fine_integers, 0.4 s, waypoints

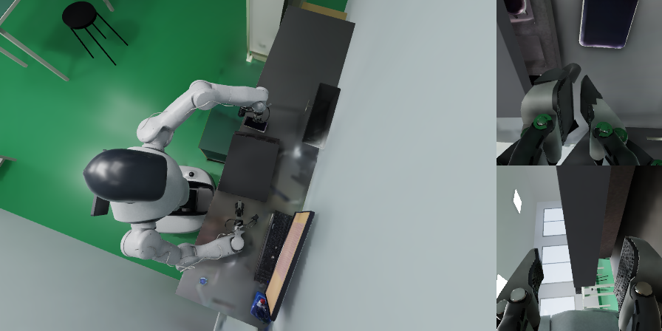R 391 -41 66, 2 100 -8, -2 -8 -100, 61. L 493 488 177, 0 -1 -100, 23 97 0, 0. Camera 447 -107 1373, -1 23 -97, 100 3 0
39052,-4065,6628,-16506,349,-22,6113,49256,48759,17657,3574,31178,-84,0

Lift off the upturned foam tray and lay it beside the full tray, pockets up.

40648,2462,5855,-16534,156,146,6001,49166,48891,17637,3518,31178,-42,0
